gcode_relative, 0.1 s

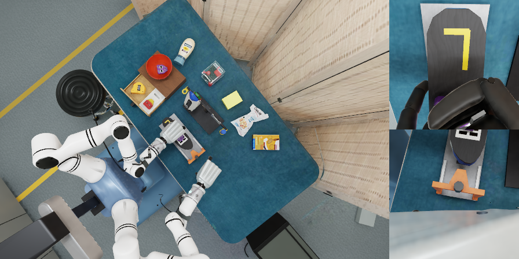R 379 -189 184, -9 46 -89, 98 19 -1, 89, tips -32 50 140, -35 154 137, -30 80 72, -46 83 66, -64 89 60. L 373 33 104, 1 -20 -98, 100 3 1, 68, tips 36 60 138, 39 142 136, 32 81 71, 49 85 65, 65 90 57. Camera 438 -59 1235, 2 3 -100, 78 -63 -1

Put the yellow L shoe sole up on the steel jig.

T1 G91 G1 X0.0 Y0.0 Z0.0 A0.0 B0.0 C0.0 S95.9
T2 G91 G1 X-0.5 Y0.6 Z-4.0 A0.0 B0.0 C0.0 S22.2
